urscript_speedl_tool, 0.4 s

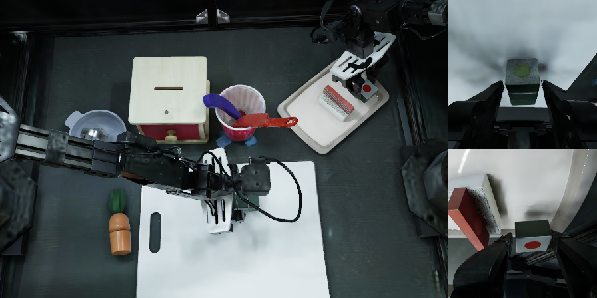R 299 820 450, 23 94 -26, 76 0 65, 36. L 29 832 207, 51 86 3, -6 0 100, 49. Camera 866, 0 94 35, 100 0 0

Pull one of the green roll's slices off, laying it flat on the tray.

speedl(in_tool([0.008, 0.002, 0.017, 0.00, 0.01, 0.00]), a=5) # right
rq_move(151) # right
speedl(in_tool([0.000, 0.000, 0.000, 0.00, 0.00, 0.00]), a=5) # left
rq_move(46) # left
